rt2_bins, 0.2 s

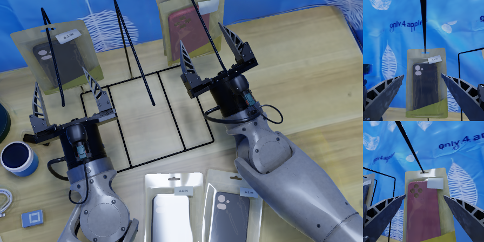R 540 -64 216, 85 33 40, 37 -93 -2, 81. L 481 195 218, 94 22 25, 23 -97 0, 81. Camera 103 37 859, 39 -6 -92, -14 -99 0

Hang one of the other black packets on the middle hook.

0 121 117 124 118 150 142 0 110 133 129 122 154 129 0
